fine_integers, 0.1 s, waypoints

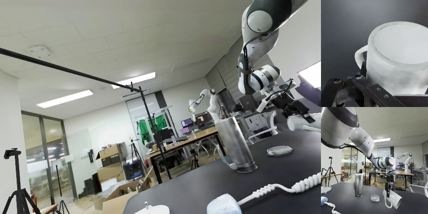R 641 -207 83, -33 -1 -94, 90 -28 -32, 81. Camera 21 411 263, 98 -3 21, 5 -94 -34
64109,-20707,8345,-23341,-17490,4108,8059

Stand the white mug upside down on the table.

65159,-19692,9062,-22555,-16624,512,4011
